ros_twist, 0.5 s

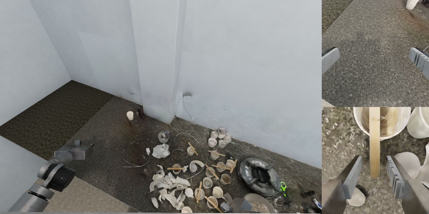R 210 -319 54, 24 24 -94, 71 -71 0, 27. L 500 445 216, 74 4 -67, 3 -100 -2, 77. Base. Camera 81 -1 956, 71 0 -71, 1 -100 0

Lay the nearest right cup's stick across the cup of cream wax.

right_twist: {linear: {x: 0.000, y: 0.002, z: 0.000}, angular: {x: 0.00, y: 0.00, z: 0.00}}
right_gripper: {position: 0.000}
left_twist: {linear: {x: 0.000, y: 0.000, z: 0.000}, angular: {x: 0.00, y: 0.00, z: 0.00}}
left_gripper: {position: 0.077}
cmd_vel: {linear: {x: 0.000, y: 0.000}, angular: {z: 0.000}}
